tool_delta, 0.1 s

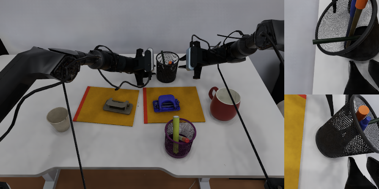R 154 534 699, -66 57 49, 3 -63 78, 24. L 35 558 687, 69 57 45, 1 61 -79, 24. Camera 603, -1 71 70, 100 1 0

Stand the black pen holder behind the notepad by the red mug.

R496486505502502504499 L496490497504501499499
